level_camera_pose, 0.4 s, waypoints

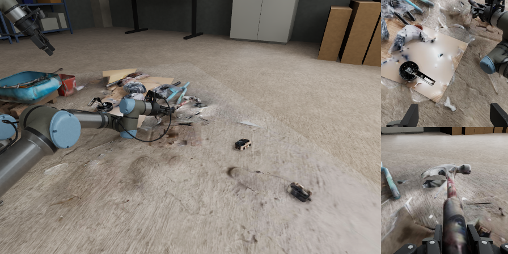R -116 586 1201, 63 38 68, 73 0 -68, 35. L -665 252 1144, 46 87 20, 38 2 -93, 87. Camera 688, 0 50 86, 100 0 0
R471646550563538568573500432035 L334563536546587520538502407087

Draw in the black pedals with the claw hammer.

R511648518574539554559500419000
